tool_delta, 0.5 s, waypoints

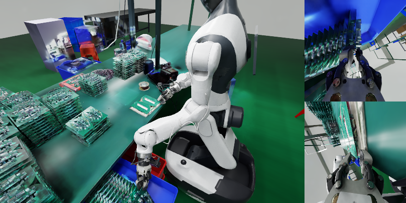R 54 677 868, -78 46 -43, 40 89 23, 25. L -44 782 299, -2 73 -68, 77 -42 -47, 4. Camera 703, 0 62 79, 100 0 0

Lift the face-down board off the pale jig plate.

R500498501501500500475 L501500500500500500515
